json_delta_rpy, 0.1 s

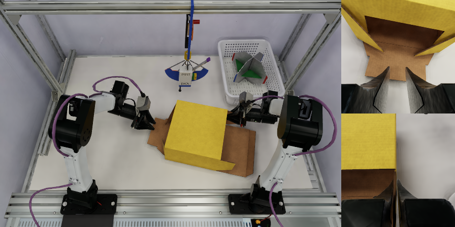R 348 -222 69, 24 96 -17, 97 -24 -2, 2. L 312 82 64, -14 -92 -36, -99 10 14, 26. Camera -167 1 954, 51 1 -86, 0 -100 -1

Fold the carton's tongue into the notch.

{"right": {"grip": 0.00}, "left": {"position": {"x": 2.0, "y": 1.0, "z": 1.0}, "rotation": {"roll": 0.2, "pitch": 3.2, "yaw": 2.5}, "grip": 0.00}}
